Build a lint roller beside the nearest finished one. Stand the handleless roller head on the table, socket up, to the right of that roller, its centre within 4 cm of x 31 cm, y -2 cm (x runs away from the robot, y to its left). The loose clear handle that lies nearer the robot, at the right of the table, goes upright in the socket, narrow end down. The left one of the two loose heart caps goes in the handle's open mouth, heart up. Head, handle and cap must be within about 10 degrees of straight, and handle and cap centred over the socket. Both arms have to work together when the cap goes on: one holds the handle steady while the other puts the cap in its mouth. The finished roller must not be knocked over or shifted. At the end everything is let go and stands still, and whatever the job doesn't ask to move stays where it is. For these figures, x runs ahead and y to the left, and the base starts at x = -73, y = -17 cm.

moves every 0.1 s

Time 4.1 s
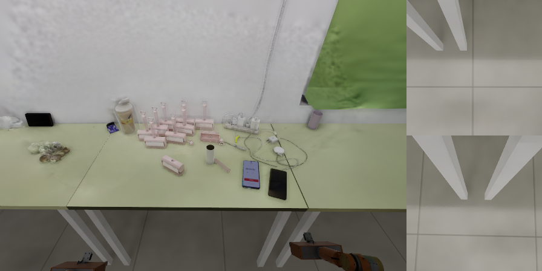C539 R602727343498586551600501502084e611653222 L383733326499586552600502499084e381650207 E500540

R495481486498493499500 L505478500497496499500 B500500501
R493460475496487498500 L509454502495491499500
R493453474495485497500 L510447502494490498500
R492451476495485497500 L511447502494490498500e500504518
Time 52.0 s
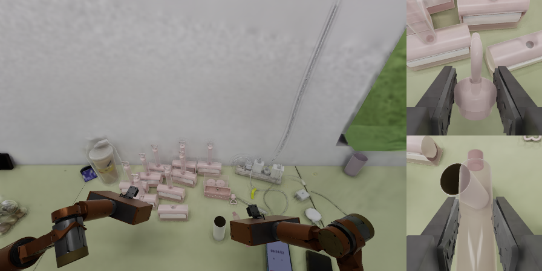C538 R527644323459577549591531527018e583650236 L448645341519579558595501468020e368635279 E500540

Re506501505
hold
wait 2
R499500501e501500500
R497501502499502502500e500500501
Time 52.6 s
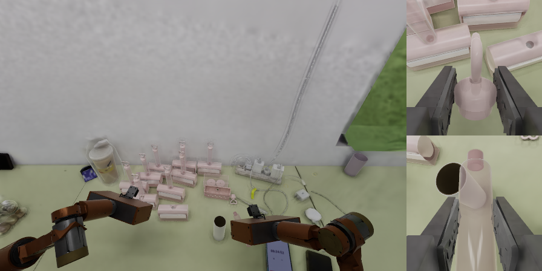C538 R527645324459577549591531526018e584651238 L448645341519579558595501468020e368635279 E500540

R493501503498503504500e500500502
R489502504496504506500e499500505
R486502506495506508500e499499506
R484502507494507509500e499499507
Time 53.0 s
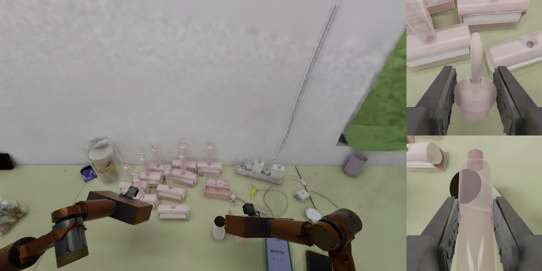C538 R522645325455576547589542517018e584651239 L448645341519579558595501468020e368635279 E500540

R481503508493507510500e499499509
R479503509492508512500e499499510
R477503509490510513500e498499510
R475504510489511513500e497498512
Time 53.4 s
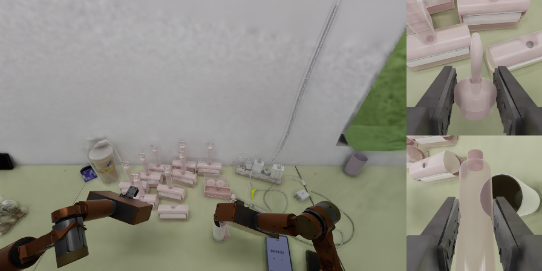C538 R513647329448573543581559497018e583650243 L448645341519579558595501468020e368635279 E500540

R474504510488511514500e497498512
R474503510486511515500e498498513
R474503510485512515500e497497514
R474504510484513515500e497497513
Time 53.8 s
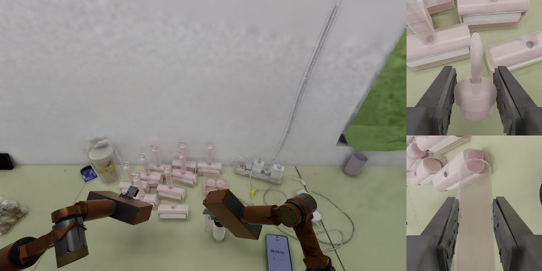C538 R501648334439569538562572468018e582649249 L448645341519579558595501468020e368635279 E500540

R473504510483513515500e498497513
R474503510482513515500e498497514
R475503510481514515500e498497513
R476503510481514514500e498496513
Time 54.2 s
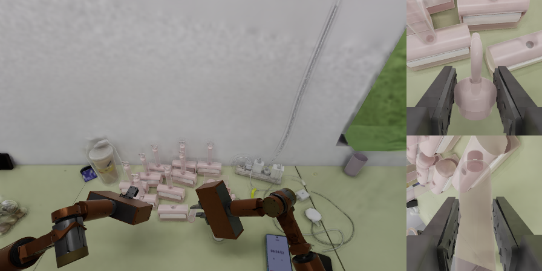C538 R490650338431565533535569437018e581648254 L448645341519579558595501468020e368635279 E500540

R477503510481513514500e497496513
R479503510480513514500e497496512
R481503510480513512500e498496513
R482502510481512511500e498496513
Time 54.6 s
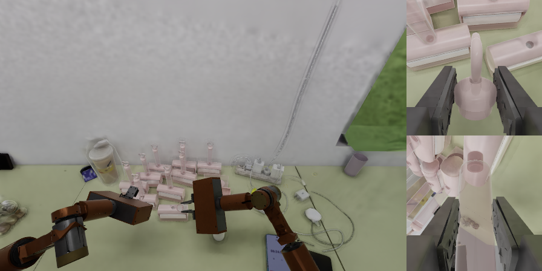C538 R481652343425560529507550414018e580646260 L448645341519579558595501468020e368635279 E500540

R483502509482512511500e498496511
R485502509483511510500e498497509
R488502509484510509500e498496509
R490502508485509508500e499497508
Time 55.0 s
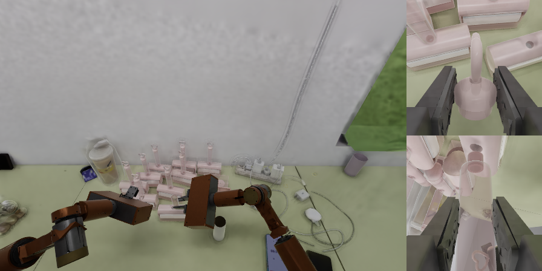C538 R476653347421555526486525404018e579645264 L448645341519579558595501468020e368635279 E500540

R491502507487508507500e499497508
R492501506489507505500e499497506
R494501505491505504500e498498505
R496500504494504503500e499498503
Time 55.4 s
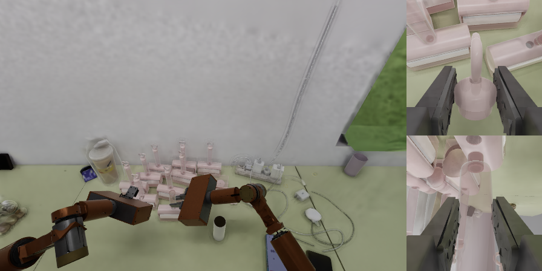C538 R473654349420554526475509404018e579644266 L448645341519579558595501468020e368635279 E500540

R498500502497502502500e500499502
Re501500501
hold
hold
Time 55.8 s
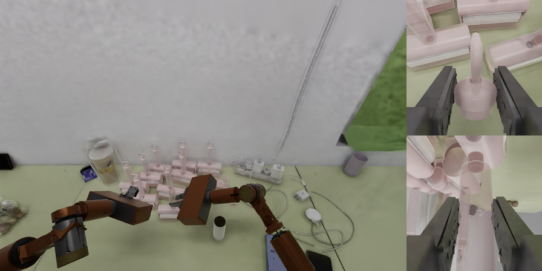C538 R472654349419553526474507404018e579644267 L448645341519579558595501468020e368635279 E500540

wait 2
R500501501
R500502501500500501500
R500502501
R500503501501500502500
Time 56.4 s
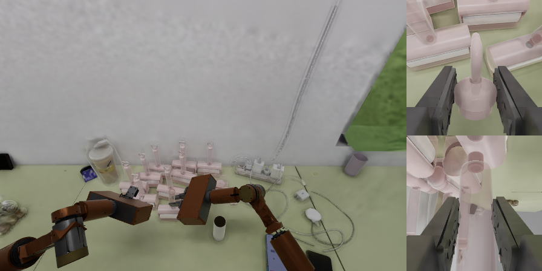C538 R472654350418551526474507404018e579644267 L448645341519579558595501468020e368635279 E500540

R501503501e510502502
R501503500e510502504
R501503501500500501500
R501502501500500502500
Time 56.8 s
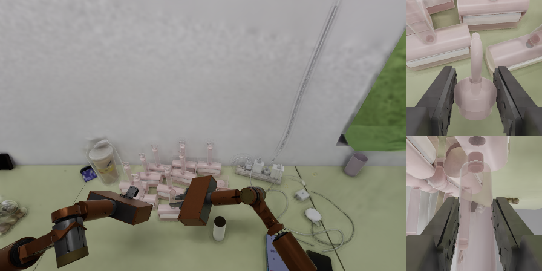C538 R472655350417550526474507404018e582644267 L448645341519579558595501468020e368635279 E500540

R500503501501500502500
R500503501
hold
hold
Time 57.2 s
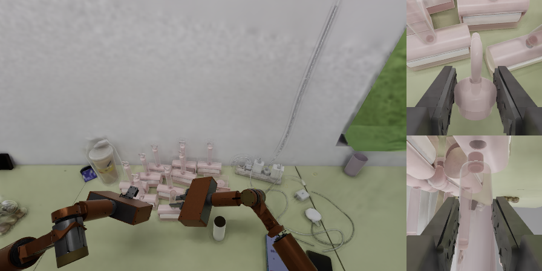C538 R472656350416548526474507404018e582645266 L448645341519579558595501468020e368635279 E500540

Re505500503
Re505500503
hold
hold
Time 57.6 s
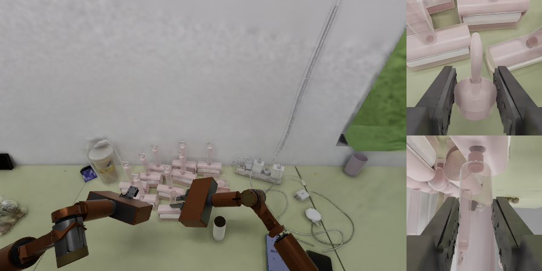C538 R472656350417548526474507404018e583645267 L448645341519579558595501468020e368635279 E500540

hold
R501501500
R501502500500500501500
R501502500
R501502500
R501503500
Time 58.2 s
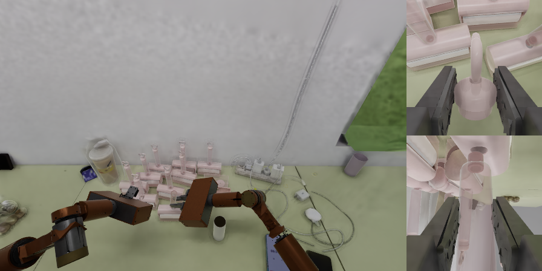C538 R473657350416547526474507404018e584645266 L448645341519579558595501468020e368635279 E500540

R501503500
R501503500
hold
hold
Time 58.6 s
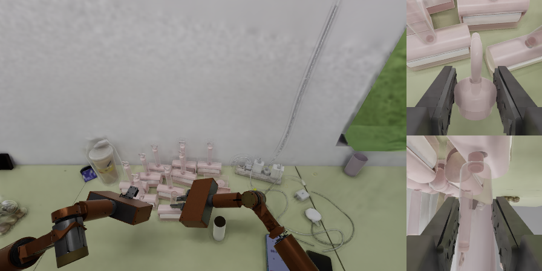C538 R473657350416547526474507404018e584645266 L448645341519579558595501468020e368635279 E500540

R501501499e507501502
R502502498e508501502
R503502499
R501502500498500499500
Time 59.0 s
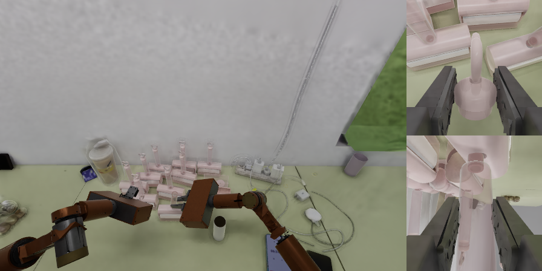C538 R473658350416547527473507404018e585645267 L448645341519579558595501468020e368635279 E500540

R499502501496500497500
R498502501496500496500
R499502501498500497500
R500503501498500497500
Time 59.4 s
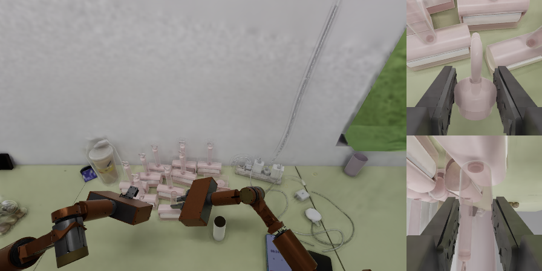C538 R473659351418552524474503404018e584644270 L448645341519579558595501468020e368635279 E500540

R499501501497500497500
R498501501497500497500
R498501501497500497500
hold
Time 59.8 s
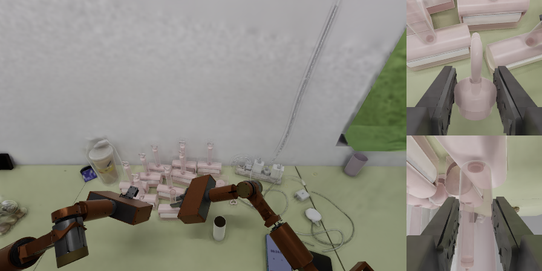C538 R472659352421557522474500404018e582642273 L448645341519579558595501468020e368635279 E500540

hold
hold
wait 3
R501495499505500505500
R502489499511500511500
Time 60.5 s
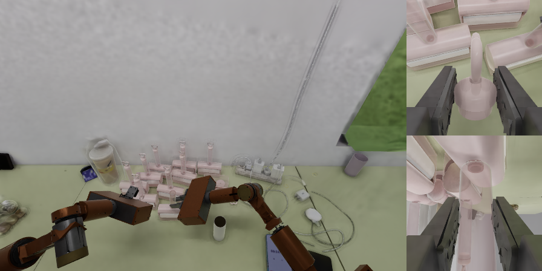C538 R472658351418552524474504403018e583643271 L448645341519579558595501468020e368635279 E500540

R502495498507500507500
hold
hold
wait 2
R499499501
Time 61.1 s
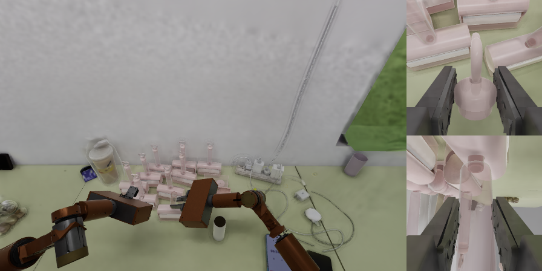C538 R473658350416548526474507404018e585645268 L448645341519579558595501468020e368635279 E500540

R499500502
R499500501
hold
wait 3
R499500500499501497500
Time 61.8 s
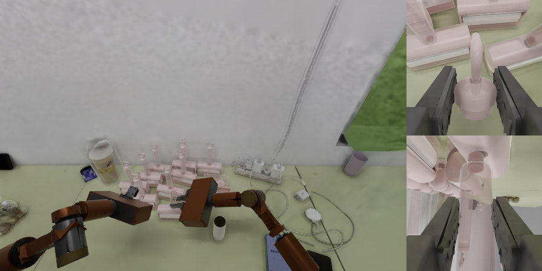C538 R472657351416548526473507404018e585645268 L448645341519579558595501468020e368635279 E500540

R498500500498501495500
R497499500498500494500
R498499500499500496500
R499499500
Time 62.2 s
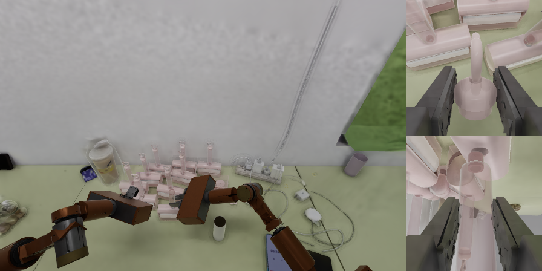C538 R472657351420554526473507404018e583643271 L448645341519579558595501468020e368635279 E500540

R500502499
R501502499
R501501499
R501501499
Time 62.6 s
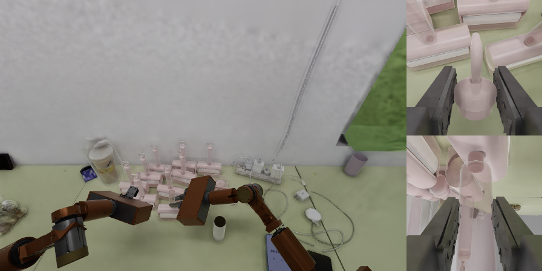C538 R472657351420554526473506404018e583643271 L448645341519579558595501468020e368635279 E500540

R502501498
R501501499498500498500
R499502501497500497500
R498501502497500497500
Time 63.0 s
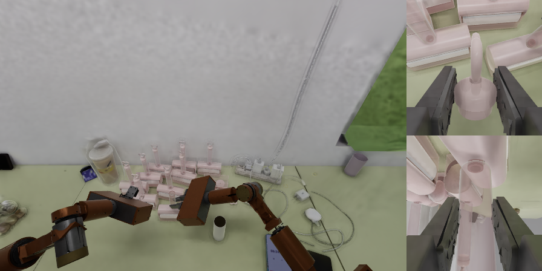C538 R472659351422557524473504404018e582643272 L448645341519579558595501468020e368635279 E500540

R498501501497500497500
R498500501497500497500
R498501502497500497500
R498501502497500497500
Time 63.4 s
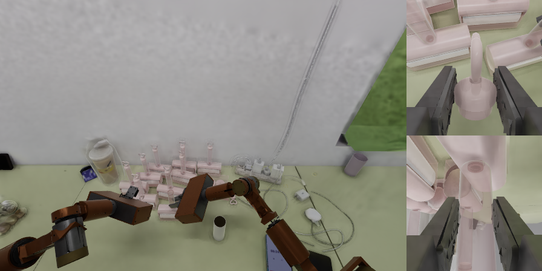C538 R471659351424562522473501404018e580641275 L448645341519579558595501468020e368635279 E500540

R498500502497500497500
hold
hold
hold
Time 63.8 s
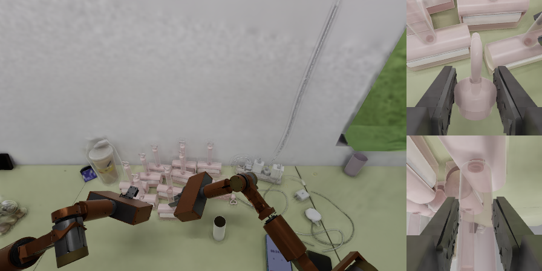C538 R471659352426564520473500404018e579639277 L448645341519579558595501468020e367635279 E500540

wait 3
L501498504502499499500e498499501
L504492515508497497500e493494506
L508485527514496495500e487488512
L513479535520497494500e483482517
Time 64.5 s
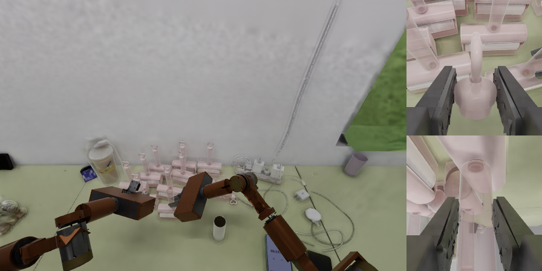C538 R471659352426564520473500404018e579639277 L451641349520568570596500473020e363631282 E500540

L518473536524500492500e479477519
L524473529524505490500e475473520
L528476520524510490500e474470519
L530484507521514492500e475470517
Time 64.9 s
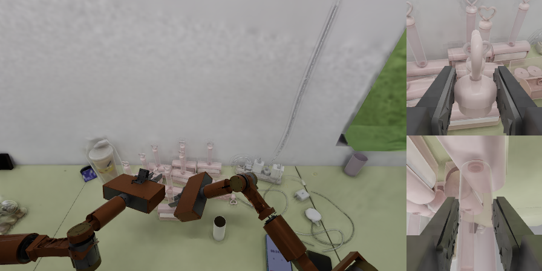C538 R471659352426564520473500404018e579639277 L462630360536535586593495463020e353620290 E500540

L528496494516518495500e477471514
L524507486511519498500e478473511
L517516481506517500500e482477508
L510516483503514501500e486482505
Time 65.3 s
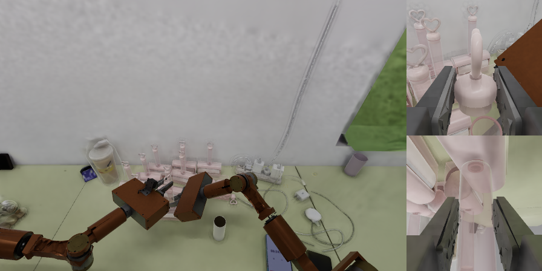C538 R471659352426564520473500404018e579639277 L471634353559522578580499440020e345610294 E500540

L504513488502508502500e492490503
L501505496501503501500e497496501
hold
hold
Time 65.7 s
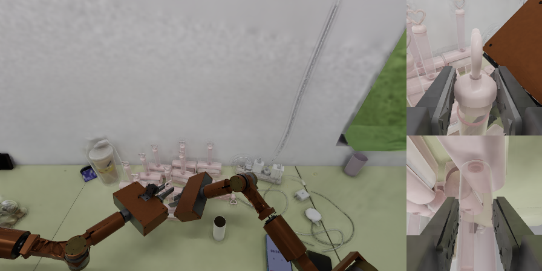C538 R471659352426564520473500404018e579639277 L472637351562522575577501436020e343608295 E500540

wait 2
L500501500
L500502501
L500502501
L501502501
L501502501
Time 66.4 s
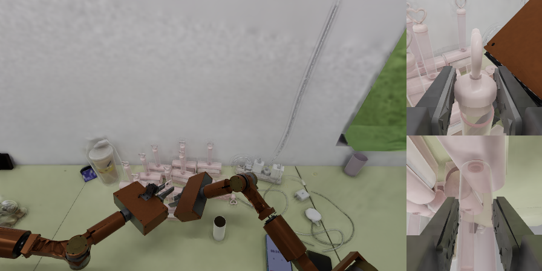C538 R471659352426564520473500404018e579639277 L472637352562521575577501436020e343608295 E500540

L500502500
L500502500e500507494
L501502501e501507494
L500503501
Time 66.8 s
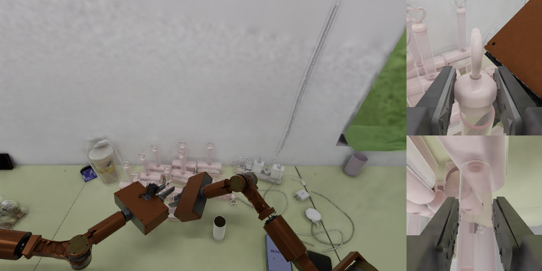C538 R471659352426564520473500404018e579639277 L472638353562521575577501436020e343609293 E500540

L500503500
hold
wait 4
L501502500
L501502500501500500500
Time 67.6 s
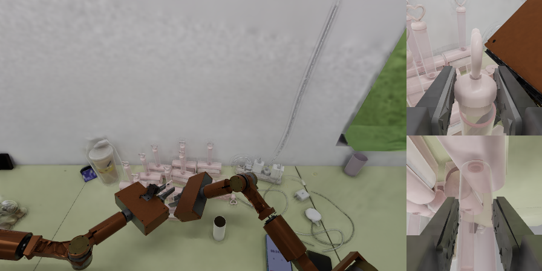C538 R471659352426564520473500404018e579639277 L472639353562521575577501436020e343610293 E500540

L500502499
L500502499
L500502500
L501502500
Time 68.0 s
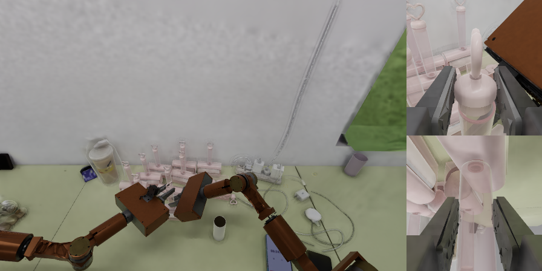C538 R471659352426564520473500404018e579639277 L472639352562520575577501436020e344611293 E500540

L500502500e501506495
L500502499e500506494
L500503499
L500502500
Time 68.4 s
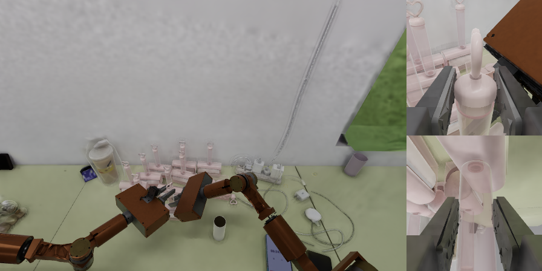C538 R471659352426564520473500404018e579639277 L472640352562520575577501436020e344612291 E500540

L501501501
L501501501
L501501501
L501500501
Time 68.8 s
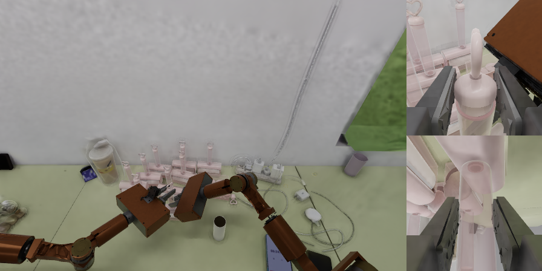C538 R471659352426564520474500404018e579639277 L473641353562520575577501436020e344613291 E500540

L501500502
L501500501504500497500
L500499499508500493500
L499500498509500493500
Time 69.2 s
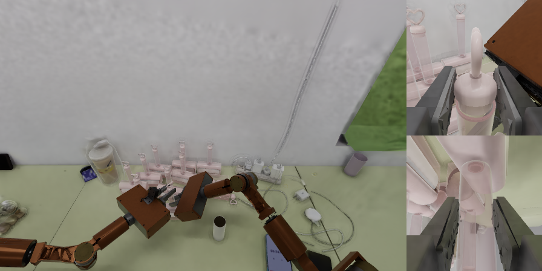C538 R471659352426564521473500404018e579639277 L473640353563510577577501436020e344615288 E500540

L499501497509500494500
L499500498505500496500
hold
hold
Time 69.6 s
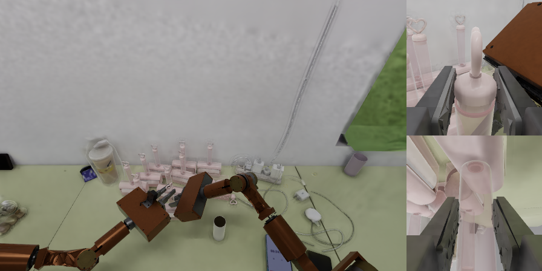C538 R471659352426564520473500404018e579639277 L473641352564503577577501436020e345618286 E500540

hold
L500501500
hold
L500501500500500500514
L500501500500500500511
hold
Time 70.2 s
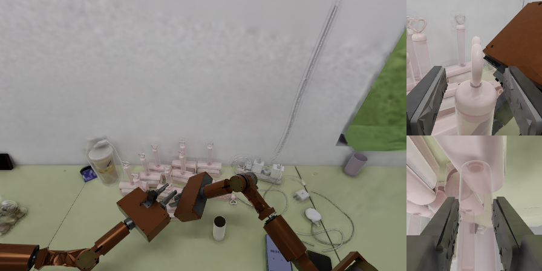C538 R471659352426564520473500404018e579639277 L473641352564503577577501436032e345618285 E500540

hold
hold
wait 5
R501500500500500500528 L500500500500500500514
R500500500500500500528 L500500500500500500514
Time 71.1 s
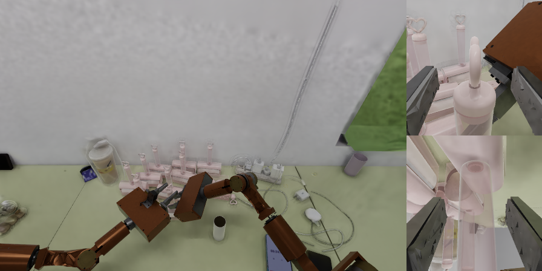C538 R471659352426564520473500404040e579639277 L473641352564502577577501436044e345618285 E500540

R500500500500500500511
hold
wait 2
R506491498 L497491496
R511482497 L494482493
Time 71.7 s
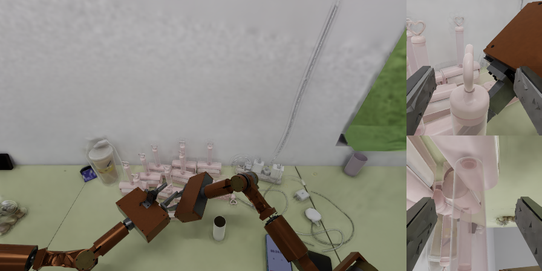C538 R472657351426564520474500403046e579639277 L472639351564503577577501436046e344618285 E500540

R513480497 L492481492
R513479497 L492482491
R513479497 L492481491
R513479497 L492481492
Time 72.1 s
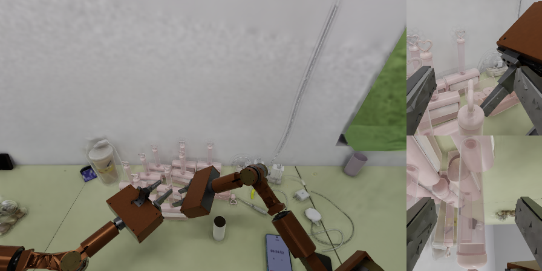C538 R478648349426564520474499403046e582639278 L469630347564502577577501436046e340615284 E500540

R508488499 L495490496
R502497500e496500498 L499498499
Re495500497
hold
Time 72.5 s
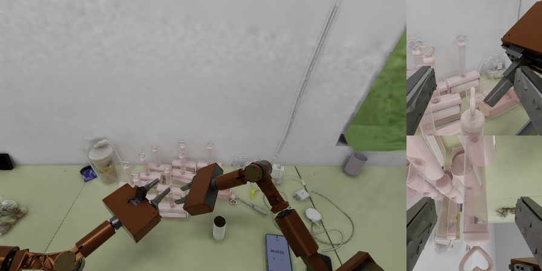C538 R479645350426564520473499404046e582639278 L468628347564502577577501436046e338614284 E500540

hold
hold
hold
hold
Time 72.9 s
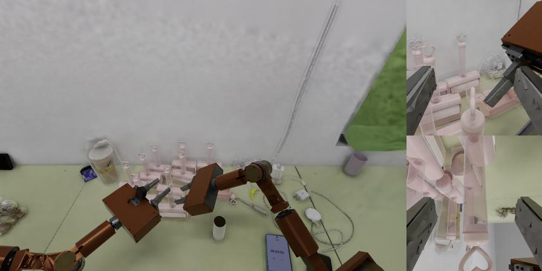C538 R479645350426564520473499404046e582639278 L468628347564502577577501436046e338614284 E500540

hold
hold
hold
hold
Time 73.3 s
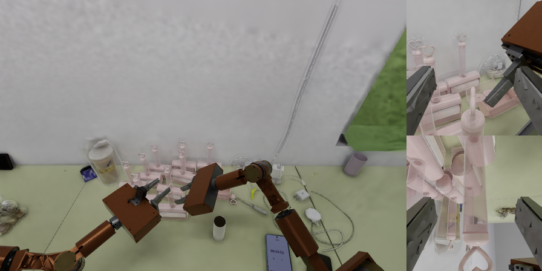C538 R479645349426564520473500404046e582639278 L468628347564502577577501436046e338614284 E500540

hold
hold
hold
hold
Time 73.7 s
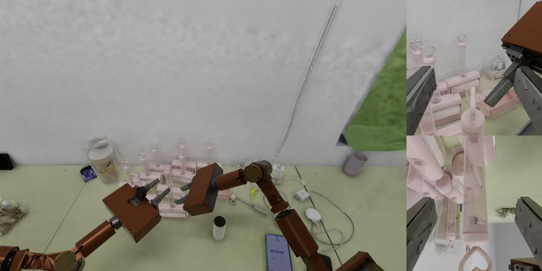C538 R479645349426564520473500404046e582639278 L468628347564502577577501436046e338614284 E500540

done
